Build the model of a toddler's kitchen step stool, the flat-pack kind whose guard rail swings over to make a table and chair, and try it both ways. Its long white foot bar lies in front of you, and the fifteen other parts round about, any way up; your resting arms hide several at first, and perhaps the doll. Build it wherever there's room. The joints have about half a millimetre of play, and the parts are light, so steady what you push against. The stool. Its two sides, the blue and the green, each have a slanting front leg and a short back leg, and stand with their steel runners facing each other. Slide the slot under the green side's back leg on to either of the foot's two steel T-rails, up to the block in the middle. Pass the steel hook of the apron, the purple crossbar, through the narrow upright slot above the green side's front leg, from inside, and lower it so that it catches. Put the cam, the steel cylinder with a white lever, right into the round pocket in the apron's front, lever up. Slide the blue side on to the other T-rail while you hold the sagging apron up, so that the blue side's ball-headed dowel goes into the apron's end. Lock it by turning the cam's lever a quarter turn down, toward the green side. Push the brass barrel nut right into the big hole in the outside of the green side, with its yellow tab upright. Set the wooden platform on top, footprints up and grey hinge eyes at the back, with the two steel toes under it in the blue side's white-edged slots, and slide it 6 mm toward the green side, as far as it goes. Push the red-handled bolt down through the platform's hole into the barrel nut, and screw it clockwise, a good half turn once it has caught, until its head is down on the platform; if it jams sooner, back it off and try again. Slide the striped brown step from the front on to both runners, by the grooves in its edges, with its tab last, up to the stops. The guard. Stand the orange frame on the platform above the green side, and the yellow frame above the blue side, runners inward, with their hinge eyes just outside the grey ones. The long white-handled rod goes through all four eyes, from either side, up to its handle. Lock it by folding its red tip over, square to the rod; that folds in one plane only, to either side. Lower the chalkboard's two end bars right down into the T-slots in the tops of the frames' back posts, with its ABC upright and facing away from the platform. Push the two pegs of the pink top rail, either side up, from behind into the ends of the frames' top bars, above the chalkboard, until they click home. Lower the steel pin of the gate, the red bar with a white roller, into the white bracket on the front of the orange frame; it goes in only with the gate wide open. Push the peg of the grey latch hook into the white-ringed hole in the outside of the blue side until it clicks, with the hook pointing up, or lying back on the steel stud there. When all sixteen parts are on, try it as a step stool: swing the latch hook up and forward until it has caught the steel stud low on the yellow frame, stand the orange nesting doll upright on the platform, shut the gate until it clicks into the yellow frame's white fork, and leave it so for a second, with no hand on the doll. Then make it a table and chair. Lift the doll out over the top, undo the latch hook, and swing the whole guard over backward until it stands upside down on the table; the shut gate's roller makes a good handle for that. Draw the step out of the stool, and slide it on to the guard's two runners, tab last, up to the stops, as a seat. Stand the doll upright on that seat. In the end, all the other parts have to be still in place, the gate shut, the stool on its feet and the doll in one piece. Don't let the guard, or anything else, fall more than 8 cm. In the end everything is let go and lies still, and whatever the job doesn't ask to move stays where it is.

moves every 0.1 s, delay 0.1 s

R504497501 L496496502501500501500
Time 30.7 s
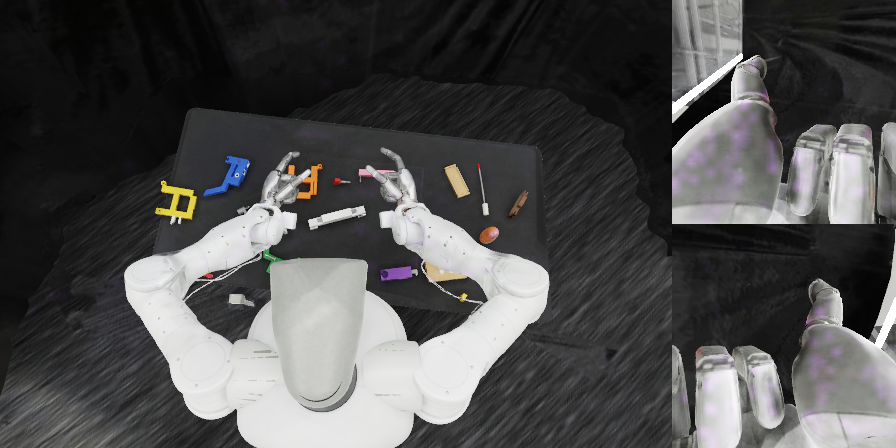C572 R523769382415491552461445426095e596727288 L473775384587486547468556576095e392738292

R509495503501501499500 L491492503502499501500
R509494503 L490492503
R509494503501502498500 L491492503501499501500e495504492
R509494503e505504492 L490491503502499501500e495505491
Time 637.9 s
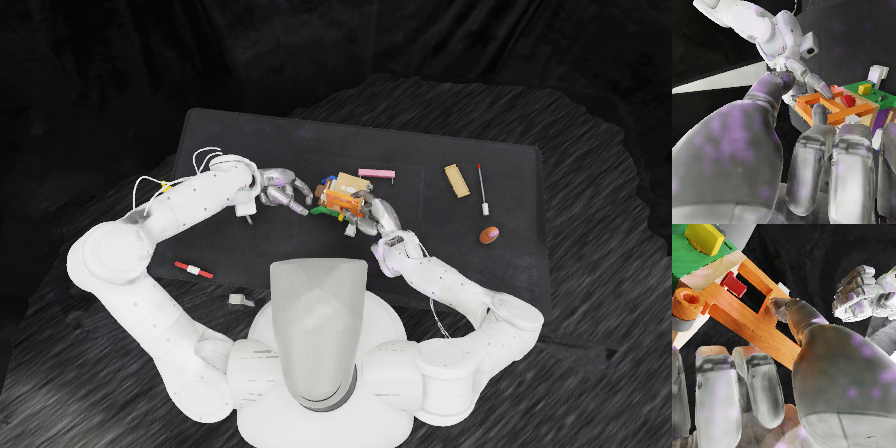C572 R504781356412534534463497407018e596746270 L477755347562556445511563577036e400676295

R503502498500500500510
R503502498
R502501499
hold
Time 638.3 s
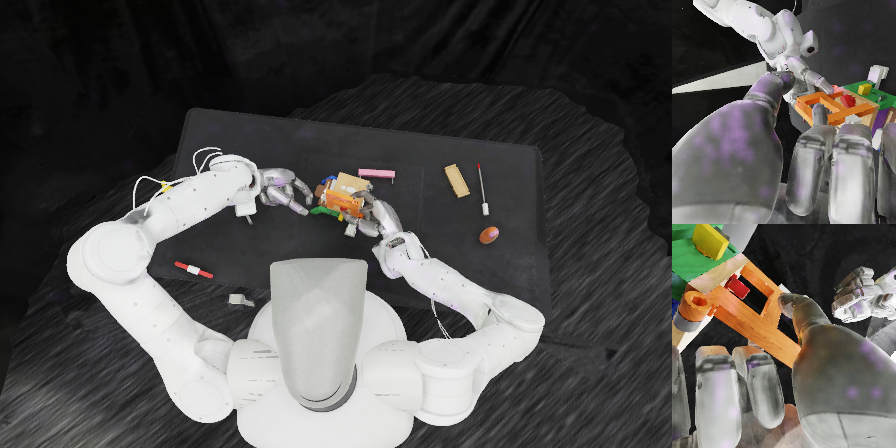C572 R505782355412534534463497407031e597746269 L477755347562556445511563577036e400676295

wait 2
R503497499
R505494498
R507492498
R509491497
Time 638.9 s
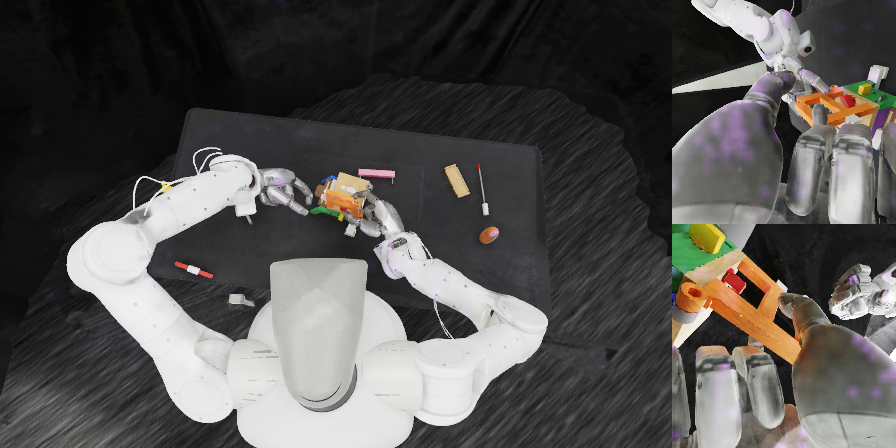C572 R507780355412534534463497407031e598745268 L477755347562556445511563577036e400676295

R510491497
R506495498
R504493500502500500500
R504489501503500501500
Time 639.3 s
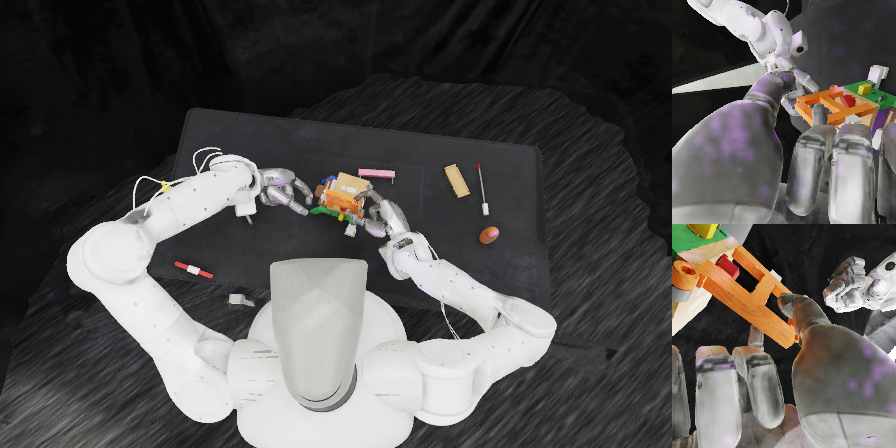C572 R510777354412534534463498407031e601742267 L477755347562556445511563577036e400676295

R505486501504500501500
R505487501504501501500
R503492500
R504494502502501500500
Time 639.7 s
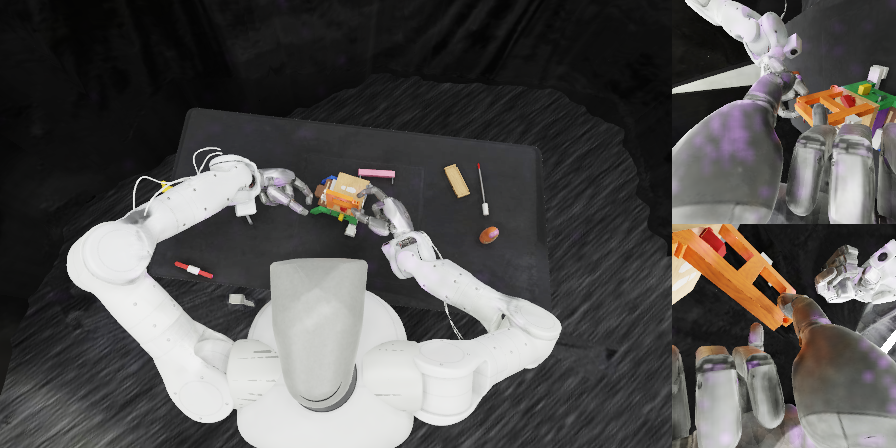C572 R511772354412531536462502407031e602740266 L477755347562556445511563577036e400676295

R507492505504502500500
R509490505505503500500
R509490505505503500500
R508490505505502501500
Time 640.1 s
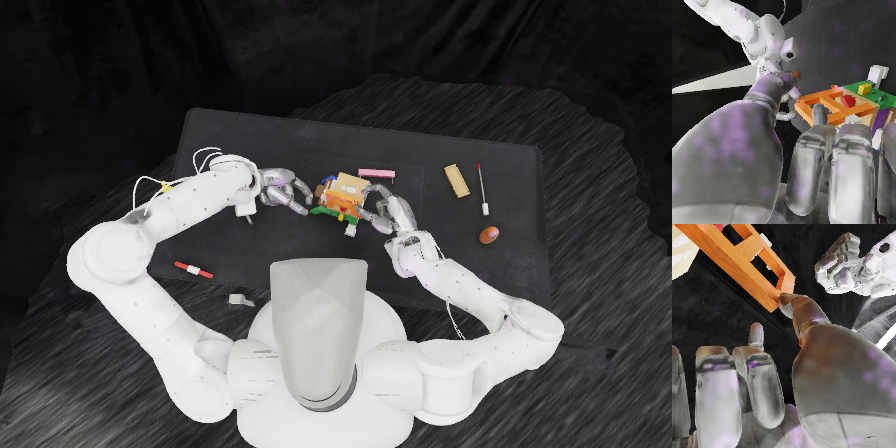C572 R514768356413528541459507409031e603739265 L477755347562556445511563577036e400676295

R506493504504501501500
R509498504502502499505
R512500505501503499505e501502492
R514501505501504499500e501503491
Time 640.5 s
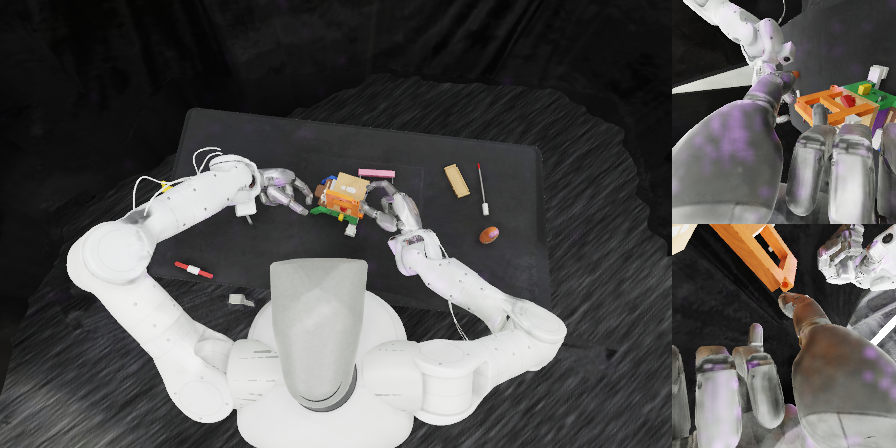C572 R518766358414526545457511411034e604739264 L477755347562556445511563577036e400676295

R513502504500503499500
R513501505500503499500
R513500505501503499500
R514500505501503499500
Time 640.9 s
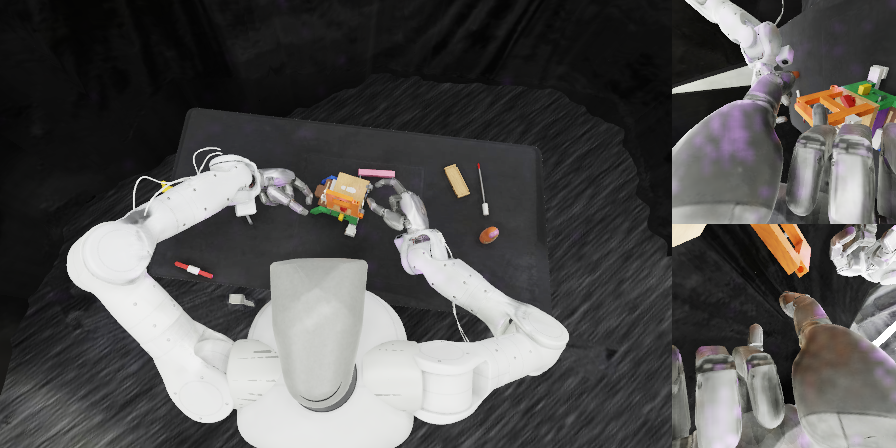C572 R524766360417527549453513413035e605739262 L477755347562556445511563577036e400676295

R509501503
R508502502500502499506
R511504503499503499506e501503493
R513505503499503499500e501503492
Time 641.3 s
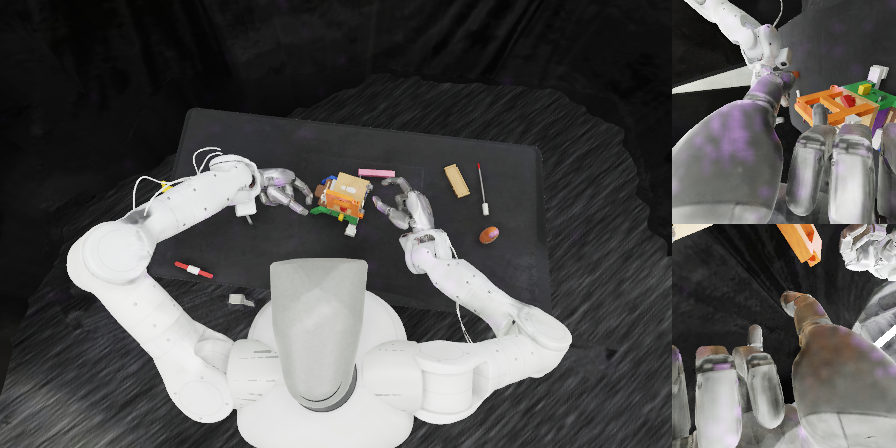C572 R528766361419528552450514415039e605738261 L477755347562556445511563577036e400676295

R513505503499503499500
R513504503499503499500
R513505503499502499500
R513505504499502499500
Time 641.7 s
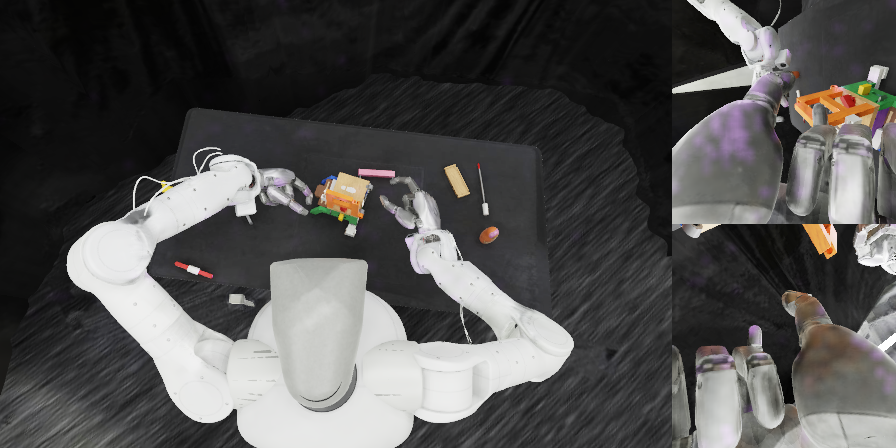C572 R533768362422530555446513417040e606738259 L477755347562556445511563577036e400676295

R512504503499502499500
R512504502499503499505
R513505502499503499505
R514505502498503499500
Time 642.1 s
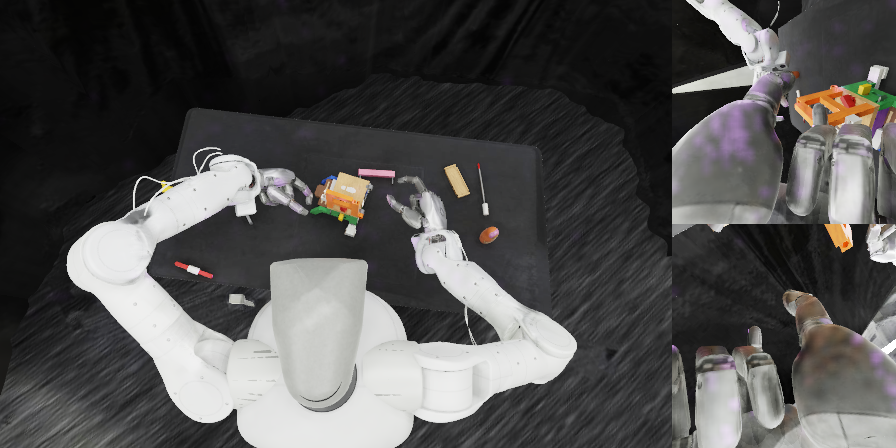C572 R539770363424531557444513418043e607737258 L477755347562556445511563577036e400676295

R513505502498502499500
R513505502499502499500e500502493
R513505501499502499500e500503492
R513506501498503499500
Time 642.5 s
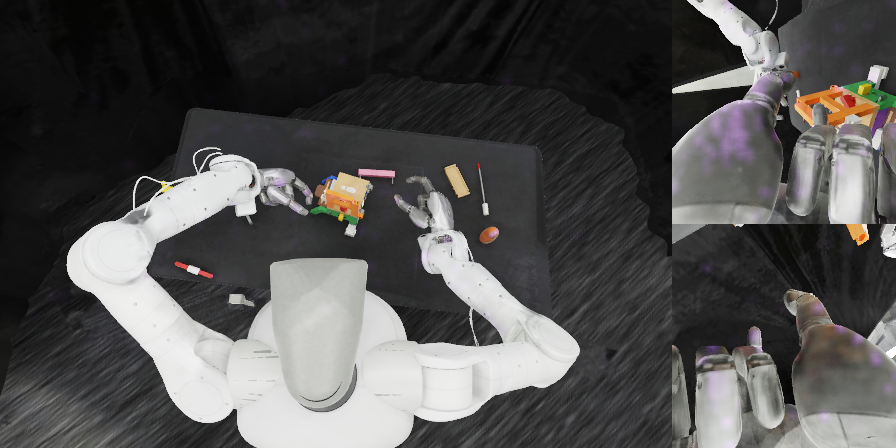C572 R544772364427533559441512420044e607736256 L477755347562556445511563577036e400676295

R512505502498503499500
R513504501499502499506
R514505500499502499506
R513505500498503499500
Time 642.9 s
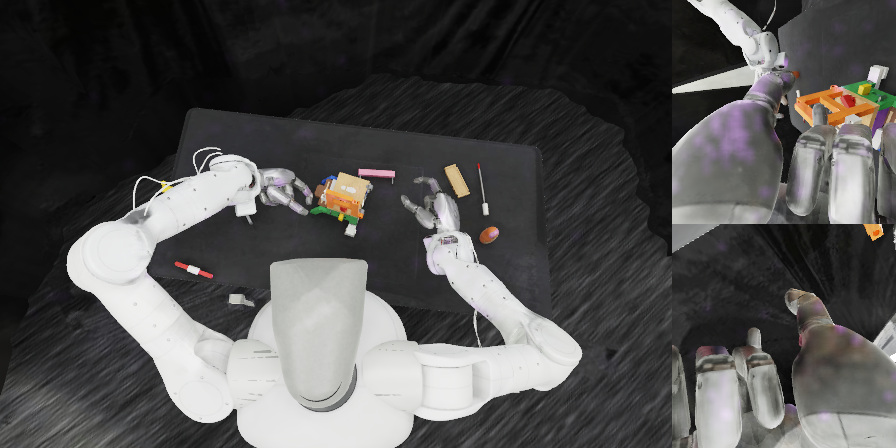C572 R550774364429536561438511422048e608735255 L477755347562556445511563577036e400676295

R513505500498503499500
R514505500499502499500
R514505500499502499500
R513505500499503499500
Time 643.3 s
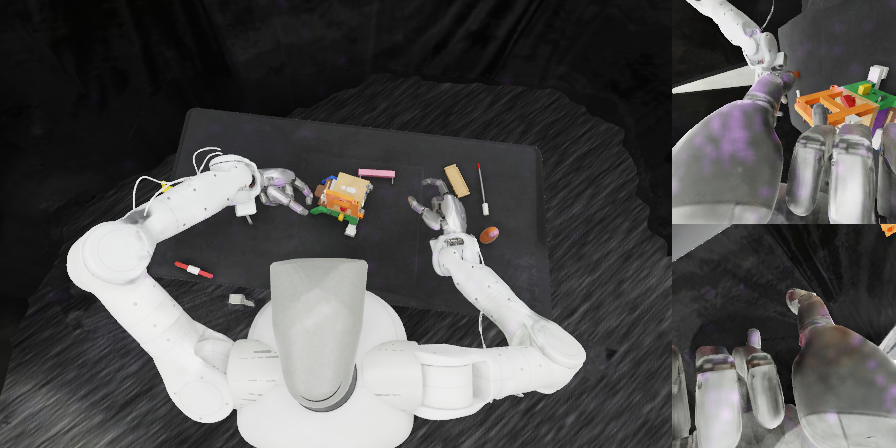C572 R555776364432538563436510424049e609734253 L477755347562556445511563577036e400676295

R512504500499502499500
R512504500498502499505
R513504499498502499505e501500494
R514505499498503499500e501501493
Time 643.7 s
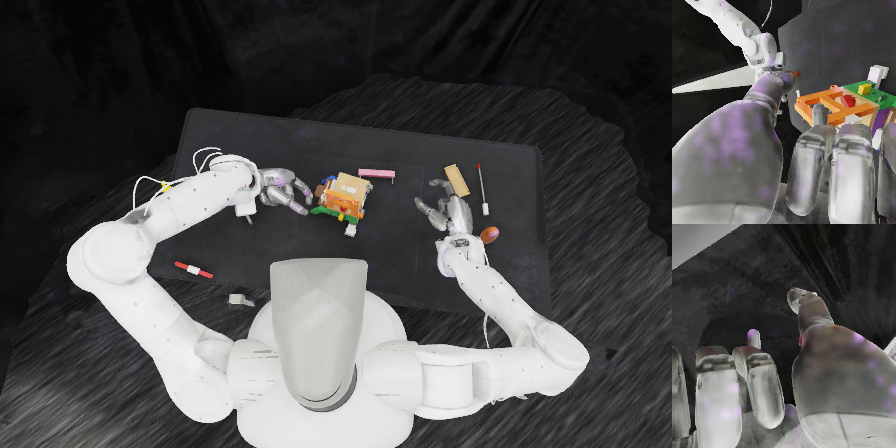C572 R561778363435540564433509426052e610732252 L477755347562556445511563577036e400676295

R513506498498503499500
R513505498499502499500
R514505499499502499500
R514505499499503499500
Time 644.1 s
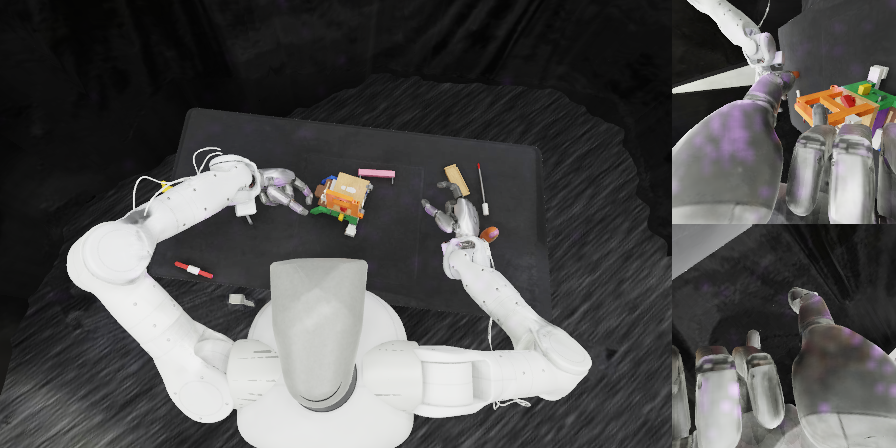C572 R566780363437542566431509428053e610732250 L477755347562556445511563577036e400676295

R512504499499502499500
R512504498498502499506
R513504497498502499506
R513505497498502499500
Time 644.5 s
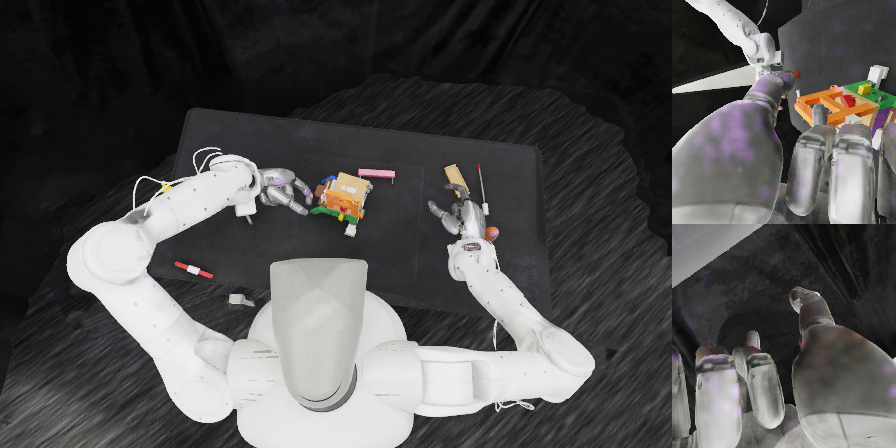C572 R572782362440545567428508431056e611730250 L477755347562556445511563577036e400676295

R513505497499502499500
R513504497499503499500
R514504497498503499500
R514504497498502499500
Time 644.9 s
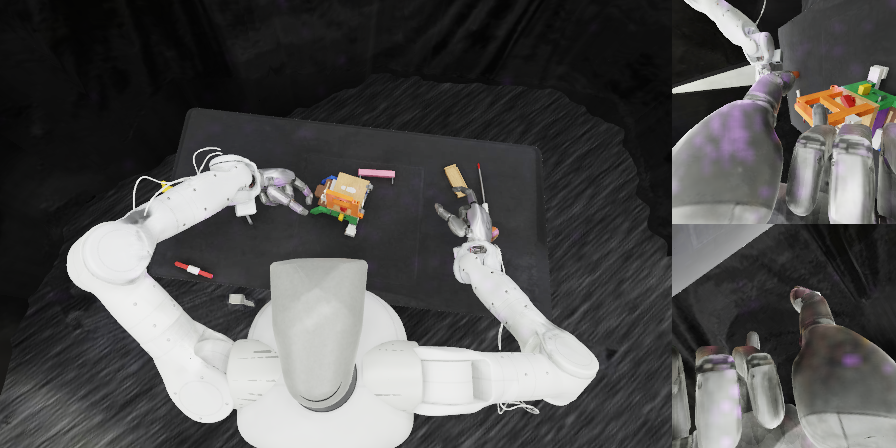C572 R577783360443547568426507433058e612728248 L477755347562556445511563577036e400676295

R512504498499502499500
R511504497499502499500e500500495
R512504496498502499500
R513505495498502499500
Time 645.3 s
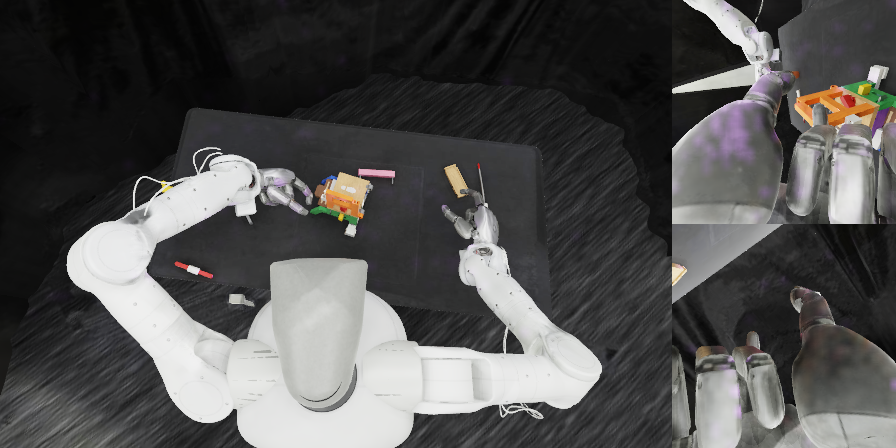C572 R582785359446549569424507435058e612727247 L477755347562556445511563577036e400676295

R514505496498502499500
R513504496498502499500
R513504496498503499500
R513504496499503499500
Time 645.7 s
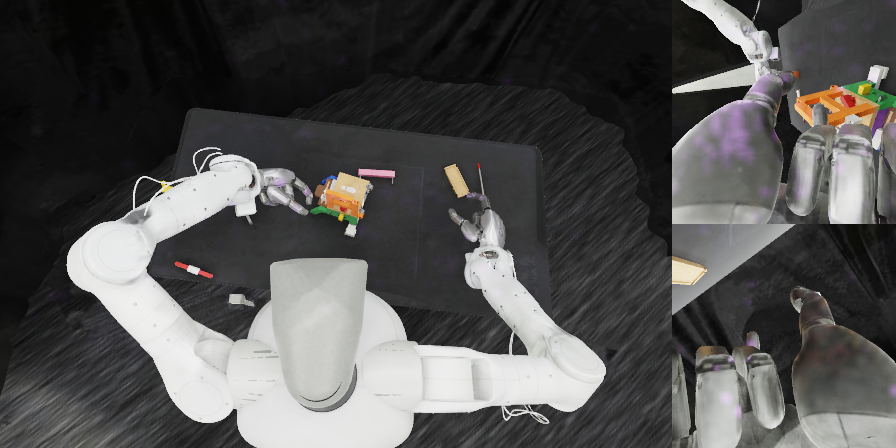C572 R588787357449551569422506438058e613725246 L477755347562556445511563577036e400676295

R512504496
R511504496499502499500
R512505495498502499500
R512505494498502499500
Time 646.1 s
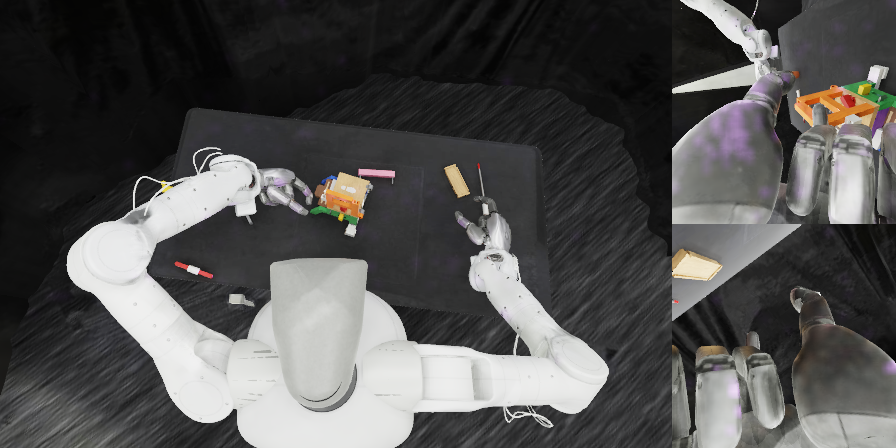C572 R593788355452553570420506440058e613723246 L477755347562556445511563577036e400676295

R512505494498502499500
R512504494498503500500
R512504494498503500500
R512505494498502499500
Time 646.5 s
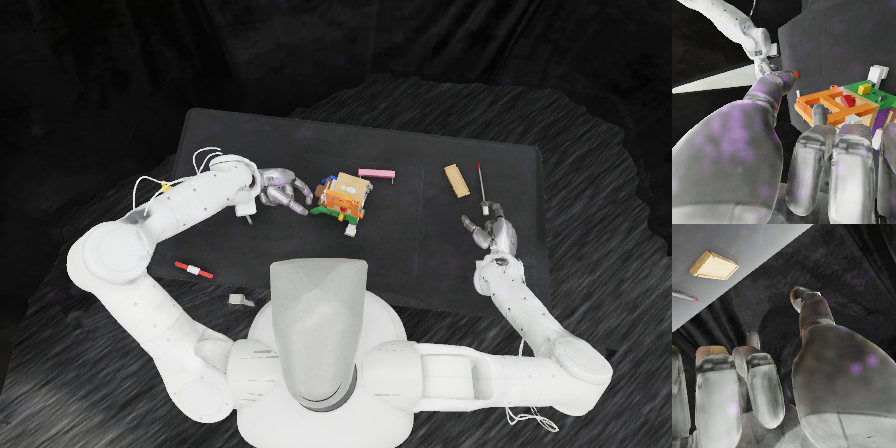C572 R598791352455555570418505443058e614721245 L477755347562556445511563577036e400676295

R511504495
R510505495499502499500e500501495
R509506493498503500500e500501495
R509508491498503500500
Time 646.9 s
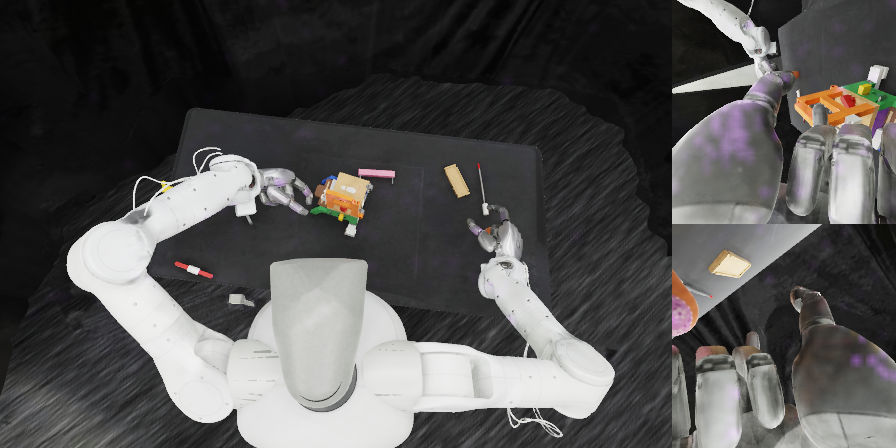C572 R602792350457557570416504445058e614720244 L477755347562556445511563577036e400676295

R510507492498502499500
R510507493498502499500
R509507492498503500500
R509507492499503500500
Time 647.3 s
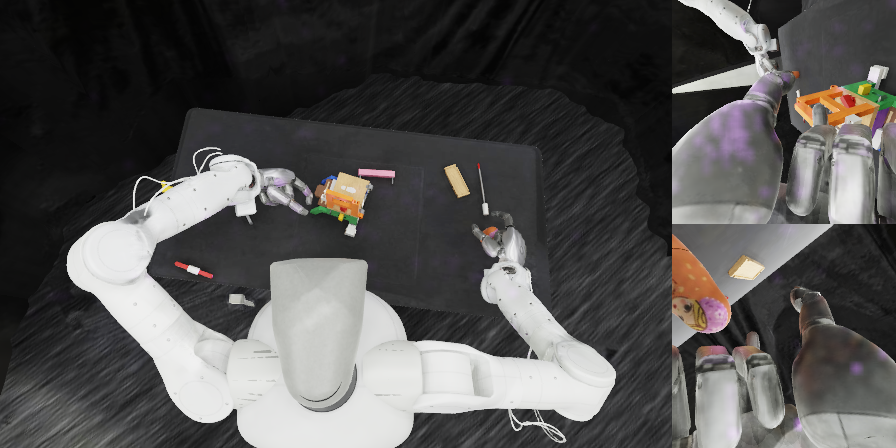C572 R606795346460560570414503449058e614719243 L477755347562556445511563577036e400676295

R508506493499502500500
R508506493498502500500
R508506493498502499500
R507506493
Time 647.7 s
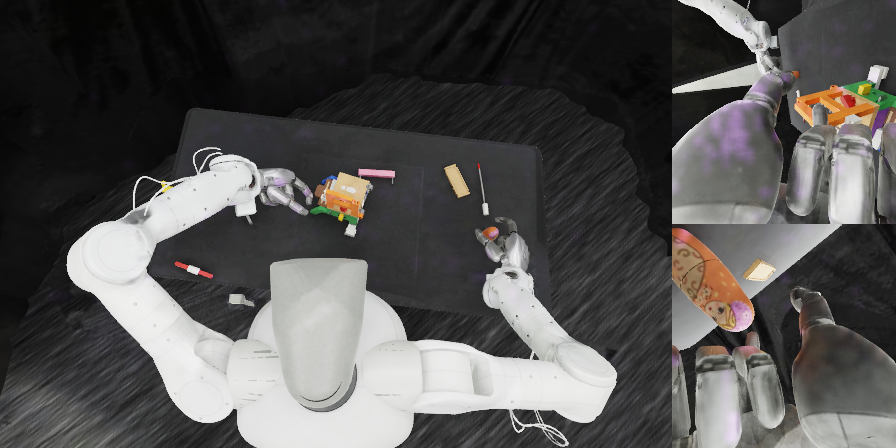C572 R609798343463561570413502452058e614719243 L477755347562556445511563577036e400676295

R506506494499502500500
R506505494
R506505494499502500500
R505504495
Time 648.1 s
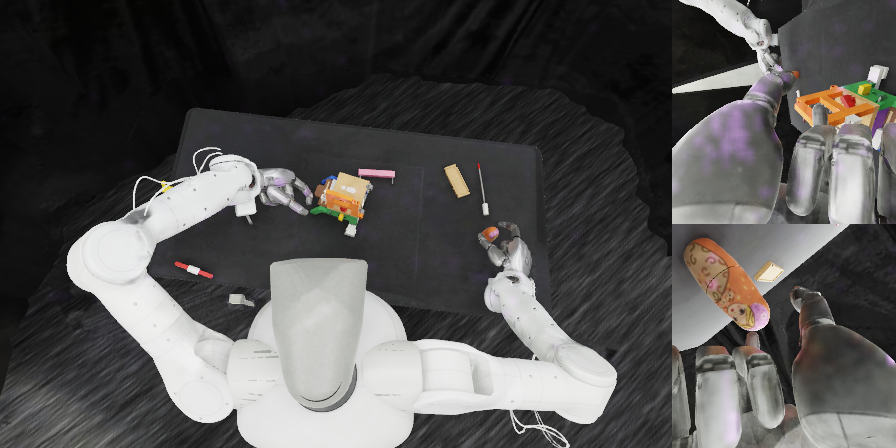C572 R612800341465562570411502454058e614718242 L477755347562556445511563577036e400676295

R504503496499501500500
R504503496499501500500
R504503497499501499500
R503502497
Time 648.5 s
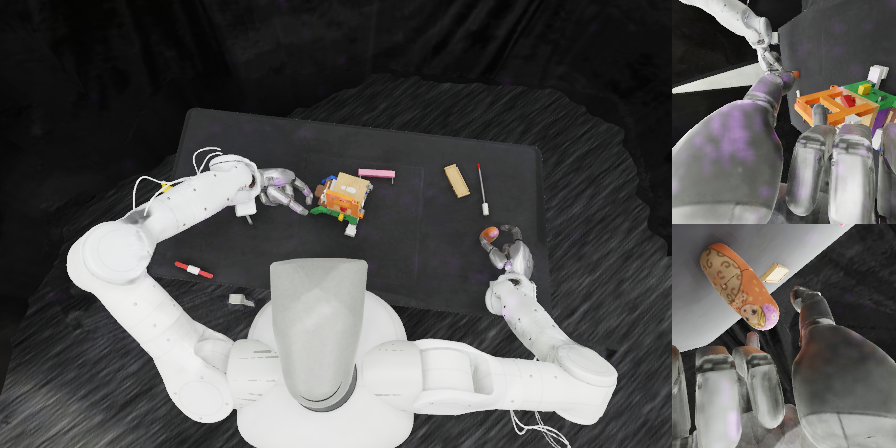C572 R614802339466563570411501455058e614718242 L477755347562556445511563577036e400676295

R503502497499501500500e499503494
R502502498e499504494
R502503497
R502502498500501500500
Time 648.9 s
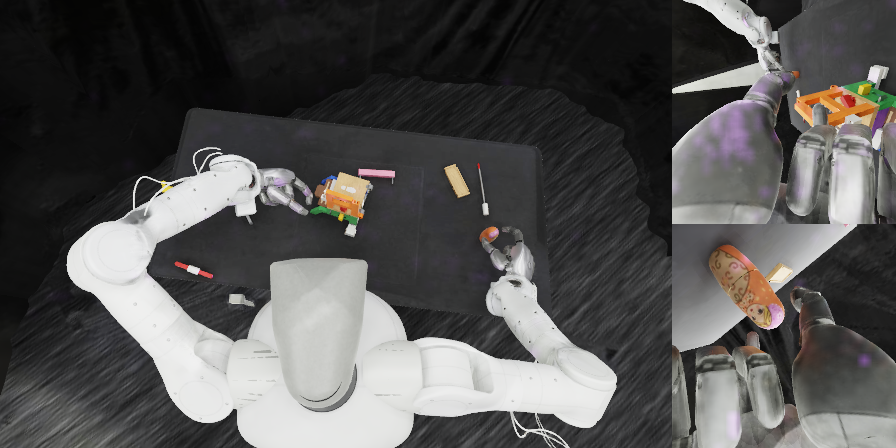C572 R615802338467564570410501456058e614719241 L477755347562556445511563577036e400676295

R502502498
R502502497
R502502497499501500500
R502502498
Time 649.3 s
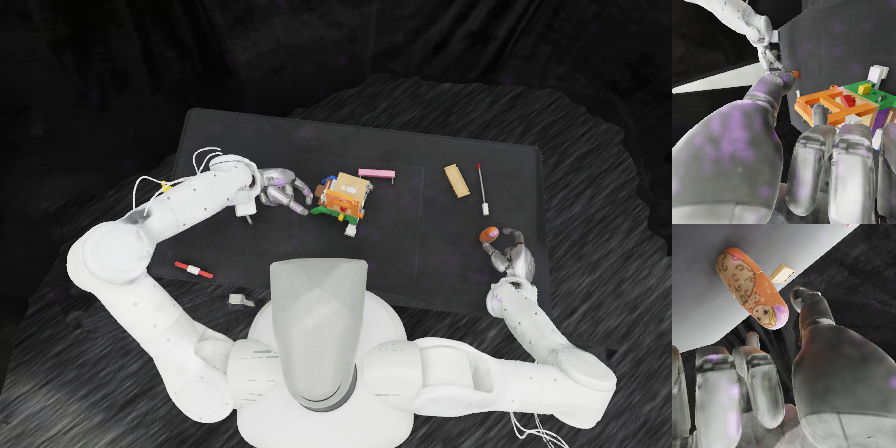C572 R615803337468564570410501457058e614719240 L477755347562556445511563577036e400676295

R502502498
R503502497
R502502497499501500500
R502502498
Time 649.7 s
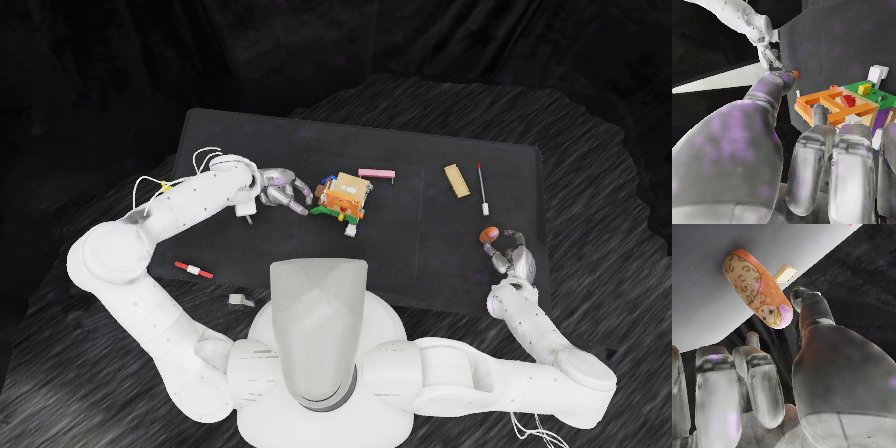C572 R616804336468564570409501458058e614719240 L477755347562556445511563577036e400676295

R501501499e499504495
Re499504495
hold
hold
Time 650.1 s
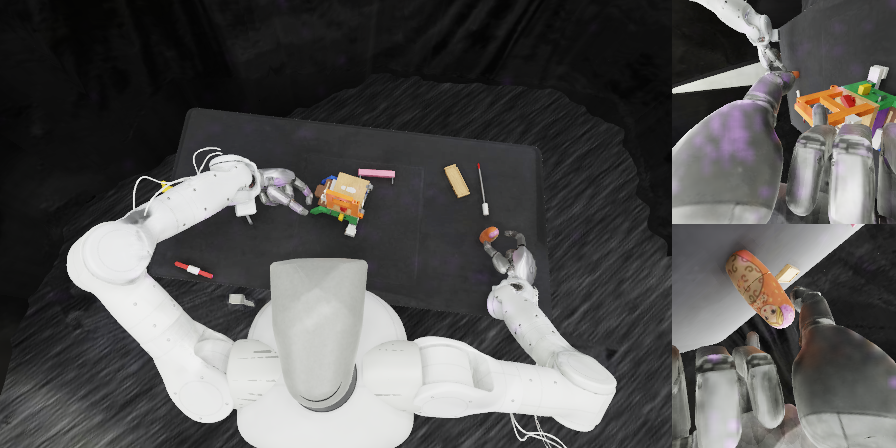C572 R617804335469565569409501458058e614720239 L477755347562556445511563577036e400676295

hold
hold
hold
hold
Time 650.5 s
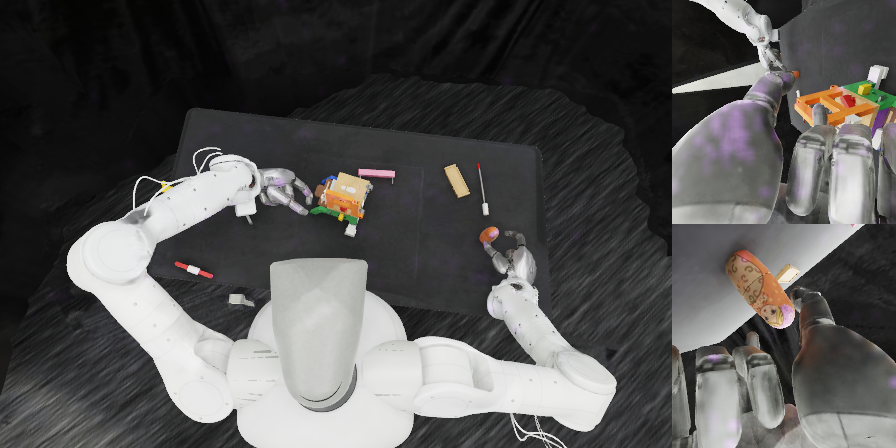C572 R617804335469565569409501458058e614720239 L477755347562556445511563577036e400676295

hold
R500501501500497500500
R499502502500495500500
R498505505500496500500
R497510507
R496511507500498501500
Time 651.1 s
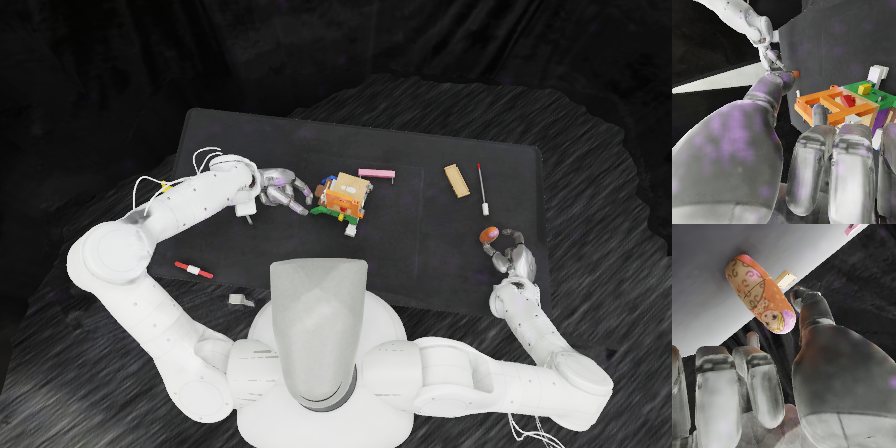C572 R616806337465565567411501454058e613723239 L477755347562556445511563577036e400676295

R496511506
R496510506
R497510506
R498506504
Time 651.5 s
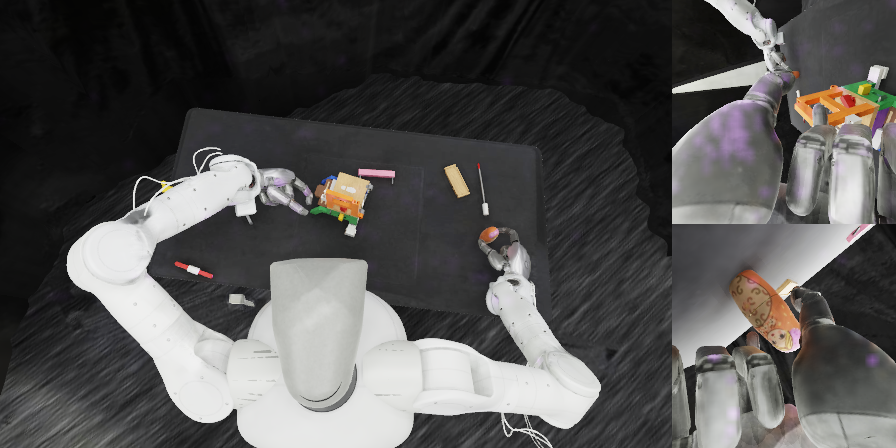C572 R615811339463565567412500452058e611729239 L477755347562556445511563577036e400676295

R499503502
R500502503
R500500503500500500488
R500498502500500500488
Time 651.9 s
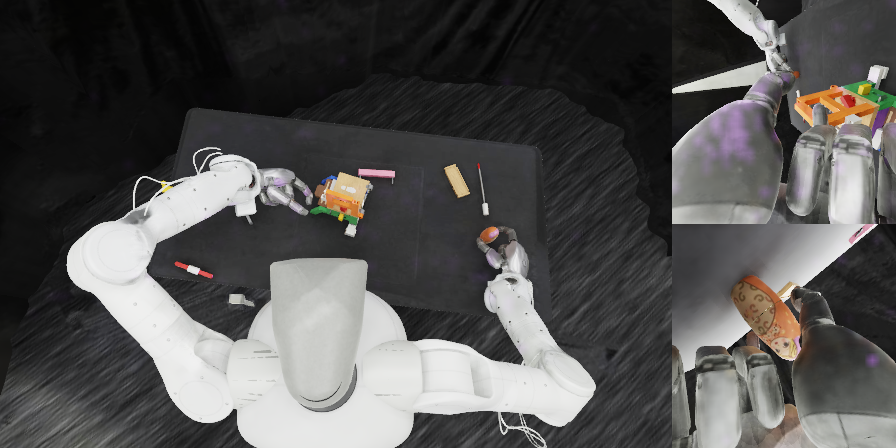C572 R614812341463565567412500452056e610732239 L477755347562556445511563577036e400676295

R500498502500500500491
R500499502
R500499501500500500460
R500500500500500500460
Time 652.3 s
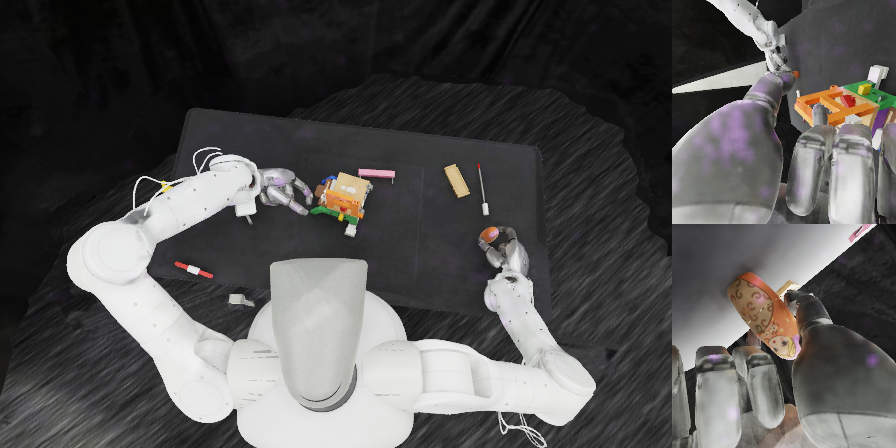C572 R614811341463565567412500452039e610732239 L477755347562556445511563577036e400676295

R500500500500501500470
R500500500500501500471
R500500500500500500471
R500496500
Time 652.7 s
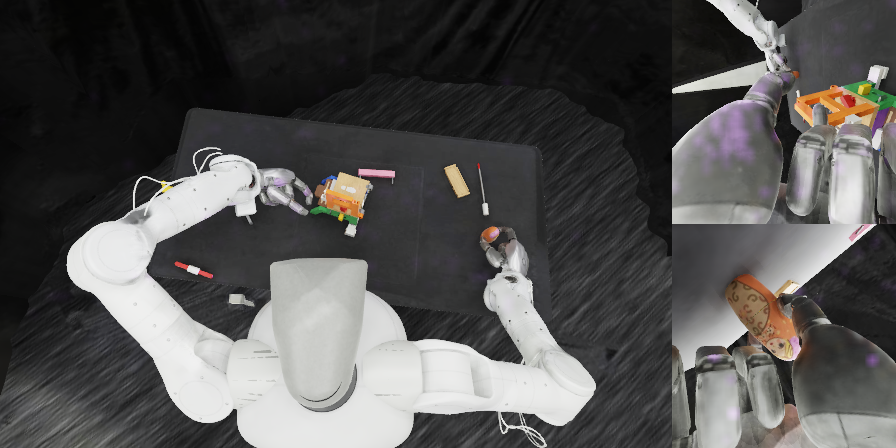C572 R614811341464565567412500453032e611731239 L477755347562556445511563577036e400676295

R500491500
R501487500
R501486500
R501486500
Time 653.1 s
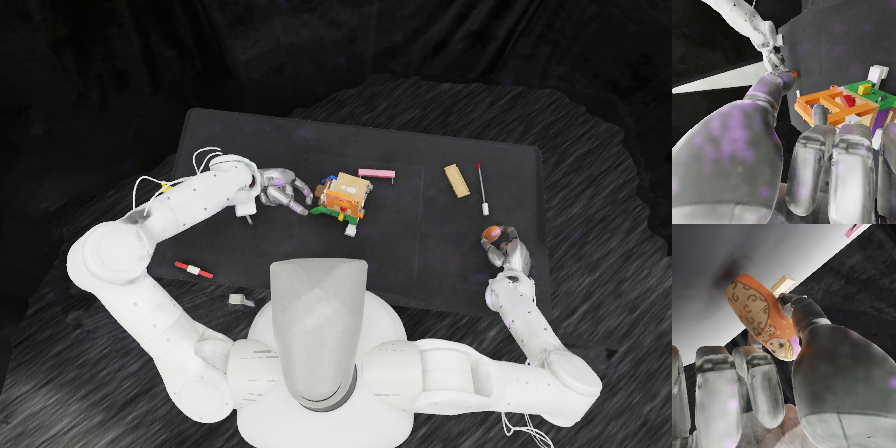C572 R614808341463565567412499452032e612728239 L477755347562556445511563577036e400676295

R500491500
R500493501
R500492501
R500494500
